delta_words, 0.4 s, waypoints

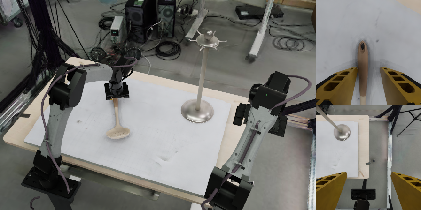R 316 787 633, 15 89 42, 94 -1 -33, 94. L -185 1068 1026, -5 93 36, 99 -1 16, 47. Camera 1094, 0 74 67, 100 0 0

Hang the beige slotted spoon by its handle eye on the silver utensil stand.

L left 9 down 9 near 5 tipnear 2 tipleft 1 close 1
